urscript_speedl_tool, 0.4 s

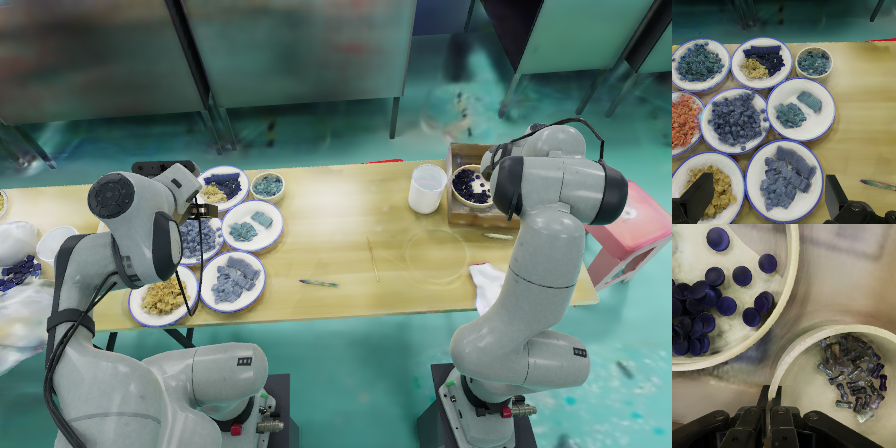R 551 1126 794, 8 100 -1, 99 -7 13, 4. L -356 762 530, -4 87 50, 100 2 4, 87. Camera 1171, -2 84 55, 100 3 0

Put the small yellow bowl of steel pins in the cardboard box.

speedl(in_tool([-0.001, 0.000, 0.000, 0.00, 0.02, -0.02]), a=5) # right
rq_move(255) # right
speedl(in_tool([0.000, 0.000, 0.000, 0.00, 0.00, 0.00]), a=5) # left
rq_move(1) # left
